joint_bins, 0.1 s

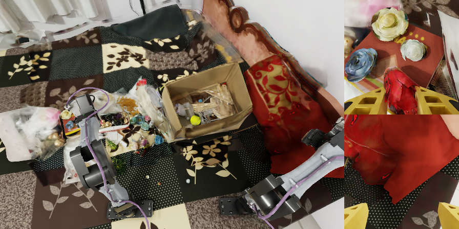R joints -60 76 87 -72 -8 -13, 168 -498 254, 37 -36 -86, -71 -71 -1, 69. L joints 23 100 73 -21 -24 -24, 395 494 128, 39 62 -68, 84 -54 -1, 23. Camera -106 47 951, 53 0 -85, -2 -100 -2

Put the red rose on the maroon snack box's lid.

128 128 128 128 128 128 188 128 129 126 130 127 128 54
